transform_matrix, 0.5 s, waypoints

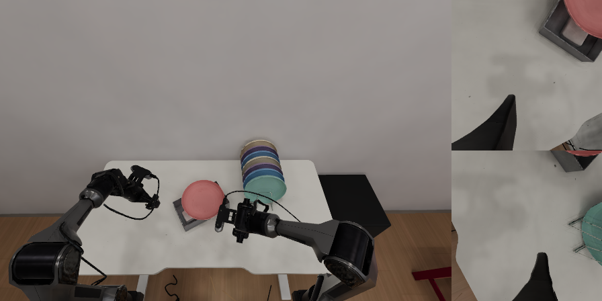R 242 -92 226, 39 -4 -92, 90 -22 39, 62. L 313 270 261, 23 -18 -96, -45 -89 6, 100. Camera -96 -31 1005, 66 0 -75, -1 -100 0
right matrix: 0.221 0.895 0.387 0.242 0.974 -0.223 -0.040 -0.092 0.050 0.386 -0.921 0.226; gripper: 0.062
left matrix: 0.865 -0.448 0.226 0.313 -0.416 -0.892 -0.179 0.270 0.282 0.061 -0.957 0.261; gripper: 0.100

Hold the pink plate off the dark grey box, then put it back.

right matrix: -0.004 0.872 0.489 0.286 1.000 -0.006 0.018 0.001 0.018 0.489 -0.872 0.170; gripper: 0.057
left matrix: 0.777 -0.553 0.300 0.393 -0.515 -0.833 -0.200 0.259 0.361 0.001 -0.933 0.240
